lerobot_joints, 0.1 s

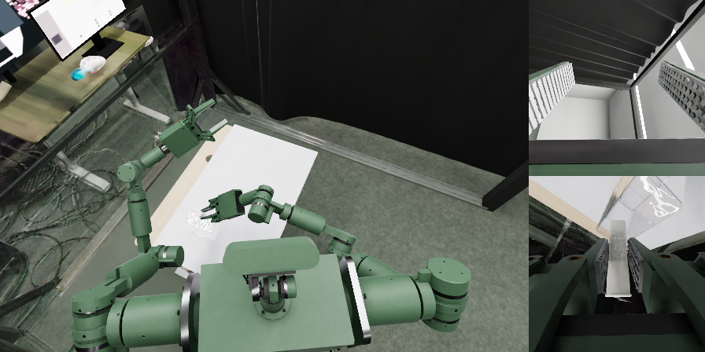R joints 145 -122 32 52 43 -59 -36, 425 233 166, 15 72 -68, -95 -8 -29, 21. L joints -124 -100 91 -98 -75 61 -56, 625 116 531, 43 -86 27, 13 36 92, 84. Camera -113 14 1265, 54 -3 -84, -8 -100 -2
{"right_j1.pos": 145.3, "right_j2.pos": -122.0, "right_j3.pos": 32.2, "right_j4.pos": 52.2, "right_j5.pos": 43.1, "right_j6.pos": -58.5, "right_j7.pos": -36.2, "right_grip.pos": 25, "left_j1.pos": -123.8, "left_j2.pos": -99.6, "left_j3.pos": 90.5, "left_j4.pos": -97.9, "left_j5.pos": -74.6, "left_j6.pos": 60.6, "left_j7.pos": -55.7, "left_grip.pos": 98}

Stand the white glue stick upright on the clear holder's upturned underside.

{"right_j1.pos": 144.0, "right_j2.pos": -122.2, "right_j3.pos": 33.0, "right_j4.pos": 52.3, "right_j5.pos": 41.8, "right_j6.pos": -58.0, "right_j7.pos": -31.8, "right_grip.pos": 12, "left_j1.pos": -123.8, "left_j2.pos": -99.6, "left_j3.pos": 90.5, "left_j4.pos": -97.9, "left_j5.pos": -74.6, "left_j6.pos": 60.6, "left_j7.pos": -55.7, "left_grip.pos": 100}
